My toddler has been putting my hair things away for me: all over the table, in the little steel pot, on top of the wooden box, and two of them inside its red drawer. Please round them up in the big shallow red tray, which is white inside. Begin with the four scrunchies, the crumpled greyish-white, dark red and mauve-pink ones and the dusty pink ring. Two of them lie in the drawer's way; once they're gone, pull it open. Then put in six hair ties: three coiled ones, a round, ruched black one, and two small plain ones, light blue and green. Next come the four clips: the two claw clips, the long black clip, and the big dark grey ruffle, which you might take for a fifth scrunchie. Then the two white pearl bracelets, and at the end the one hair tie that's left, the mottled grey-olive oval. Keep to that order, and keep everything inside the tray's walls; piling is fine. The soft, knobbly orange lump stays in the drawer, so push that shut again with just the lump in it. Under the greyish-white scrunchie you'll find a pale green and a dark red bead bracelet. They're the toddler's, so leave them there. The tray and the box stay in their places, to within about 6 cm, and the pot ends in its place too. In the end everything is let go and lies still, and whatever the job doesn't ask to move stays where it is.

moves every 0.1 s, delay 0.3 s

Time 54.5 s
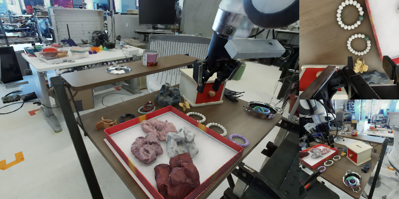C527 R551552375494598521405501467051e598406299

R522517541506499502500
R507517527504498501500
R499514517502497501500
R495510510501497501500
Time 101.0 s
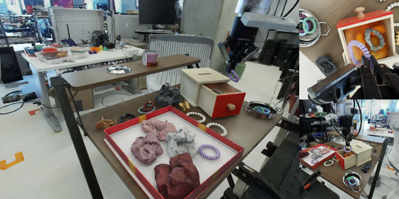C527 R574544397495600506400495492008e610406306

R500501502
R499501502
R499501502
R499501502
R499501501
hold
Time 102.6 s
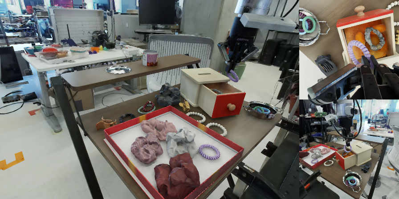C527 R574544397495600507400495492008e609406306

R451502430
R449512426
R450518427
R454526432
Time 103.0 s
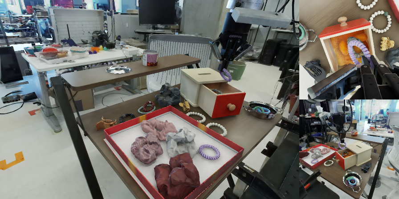C527 R562541388495600507400495492008e607404301

R457532437
R466540451
R473547463
R485547479
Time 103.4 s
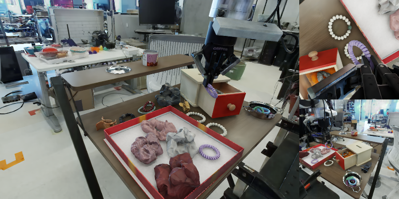C527 R545548367495600507400495492008e601404296

R492544490
R497536499
R498529503
R497523505
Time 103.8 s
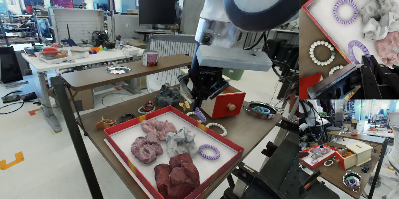C527 R536560354494600507400495492008e592408297

R497520505
R497514505
R497508505
R497504504
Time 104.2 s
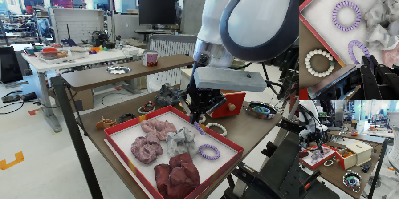C527 R537569353495600507400495492008e588413300

R497501504
R497500504500501500514
R498500503500501500510
R499501502500501500510
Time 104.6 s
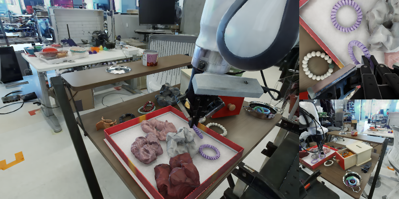C527 R536572354495600507400496492008e586416302

hold
hold
hold
hold
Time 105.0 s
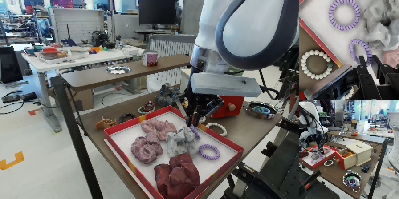C527 R536572354495600507400495492017e586416302

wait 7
R500486500
R499473500499500499500
R480469506498499498500
R461467512497499497500
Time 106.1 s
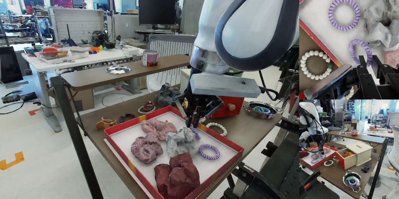C527 R536572354495600507400495493018e586416302

R437475520497499497506
R420485524497499497506
R409497527497499497508
R403509530497500497500
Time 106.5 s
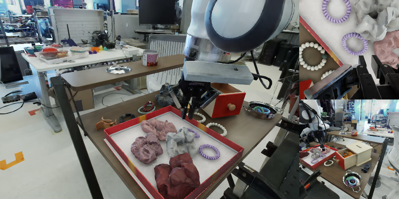C527 R530565357496600506400496493018e586415301

R406516531497500497500
R410519531497500497500
R426525526497500498500
R439529522497500499500
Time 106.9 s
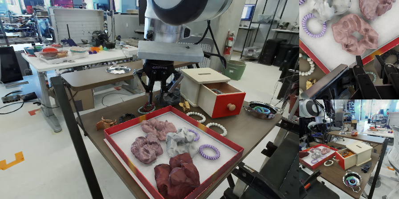C527 R506560365498600503400498492027e579422302

R459525514
R473518507
R483510502
R488502498
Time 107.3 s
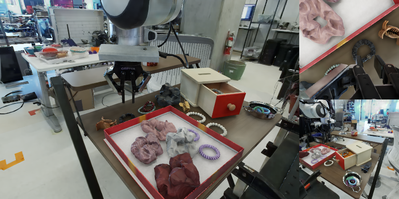C527 R488565372500600502400501492027e570439306

R490497498
R493495498
R497496498
R500499498
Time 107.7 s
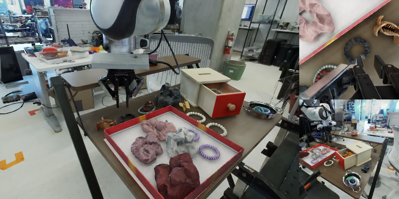C527 R483569374501600501400501492027e567448308

R502501498
R502501498
R502501498
R502500498
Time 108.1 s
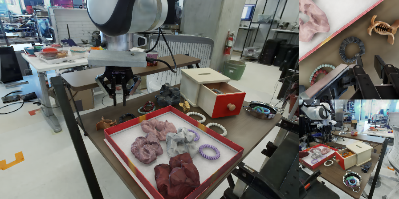C527 R482568374500600500400500493027e567449308

R502500499
R502500499
R502500499
R502500499
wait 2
R500498500
R500498501
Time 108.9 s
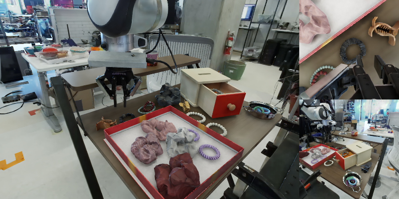C527 R482569373500600500400500493027e567449308

R500498501
R500507501501497500506
R499517501501494500506
R499526501501495500505
R498532502501496500500
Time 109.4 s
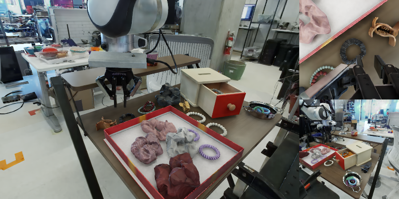C527 R482569373500600500400500492027e567449308

R497532502
R496529504
R494523505
R492518506
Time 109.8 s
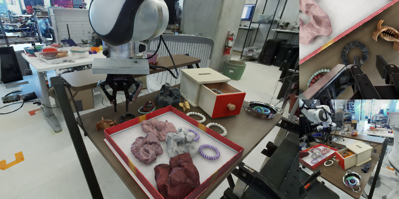C527 R483574372501600499401501487032e566451308

R492514507
R492513507
R492511507
R492509507
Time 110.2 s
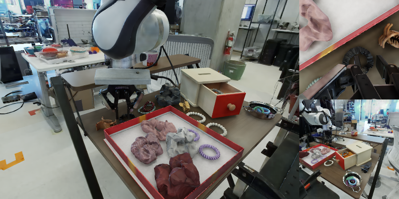C527 R484579372501600499401501487032e566454308

R492508507
R492507507
R492507507
R493506506
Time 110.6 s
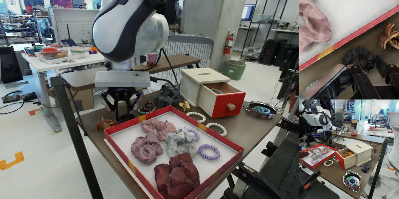C527 R484580372501600499401501487032e565455309

R494503505
R496500504
R499499503
hold
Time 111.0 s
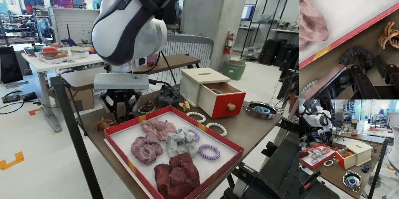C527 R483582373500600500401500486032e565457309

R502499500
R503499500
R503499499
R503499499
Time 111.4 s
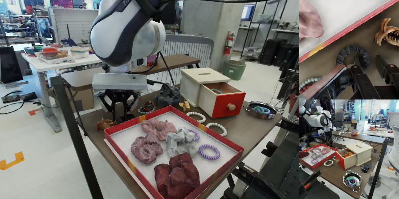C527 R481582374500600501401500486032e565459309

R502499499
R502499499
R502499499
R501499499
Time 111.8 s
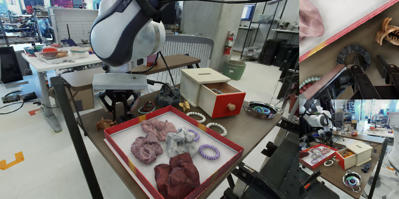C527 R481582374500600501401500486032e565459309

R501499499
R501499499
R501499499500501500468
R501499499499501500468
R501499499499501500470
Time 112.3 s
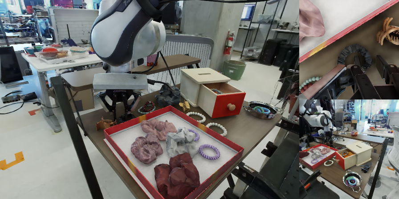C527 R482582374500600501401500486032e565459309

R501499499500501500480
R501499500500501500487
R501499499500500500488
R500499499500500500489
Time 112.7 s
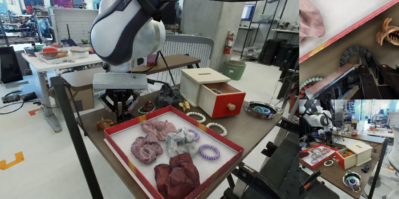C527 R482582374500600500401500486013e565459309

R500499499500500500489
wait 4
R500489499
R500479499
R501467499
R502458498
R503466497
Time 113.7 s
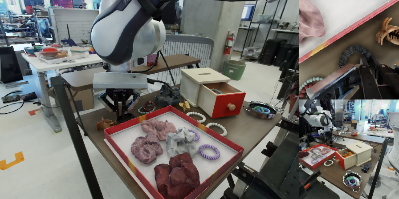C527 R482582374500600500401500487011e565458309

R503478496
R504491496
R503499496
R502502497
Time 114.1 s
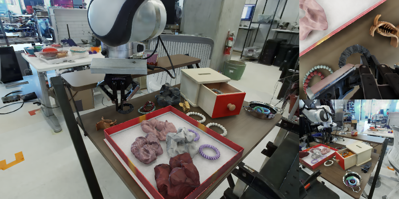C527 R481572374500600500401500487011e566452309

R501501498
hold
R498498500
R498498500
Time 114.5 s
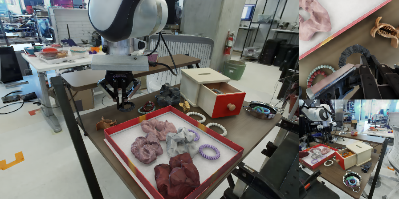C527 R482571374501600500401500487011e567450308

R498499500
hold
hold
hold
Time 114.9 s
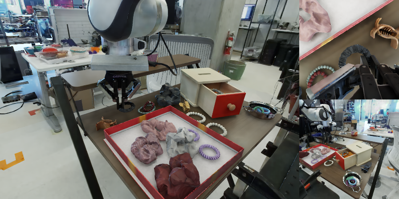C527 R482570373501600500401500487011e567450308

hold
R509493501501506500490
R517485501501513500490
R539482499500517500490
R556481497500519500490
R576485493499520500490
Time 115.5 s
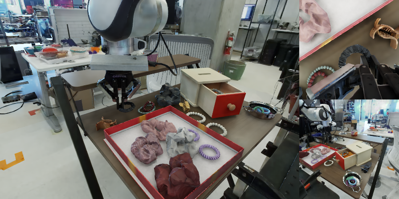C527 R483570373500600500401500489011e567448308

R589489489498520501490
R588499487498522501490
R581507485498523502490
R558517486498522502490
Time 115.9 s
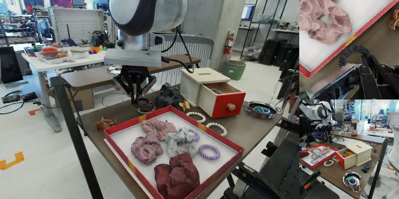C527 R497567375502600502400501507011e571438307

R537525488499521502490
R516526492499515502490
R503526496500509502490
R496525501500505502490
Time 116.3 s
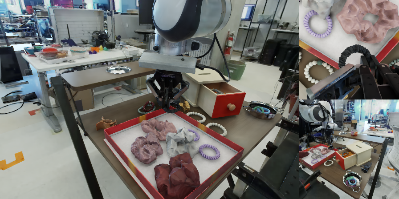C527 R520570373502600501404502528011e578427306

R493525503500503502490
R492520504
R490515504
R489510505
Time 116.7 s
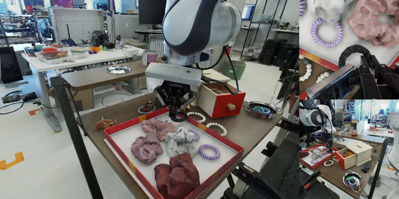C527 R525575370502600500407502537011e578428306

R488507505
R488507505500501502514
R488507505500501502510
R489507505500500501510
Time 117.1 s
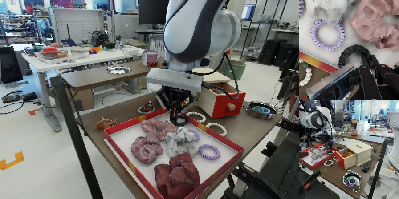C527 R526578370502600500407502537011e577430307

R492506504
R495505503
R498502501
R499502501
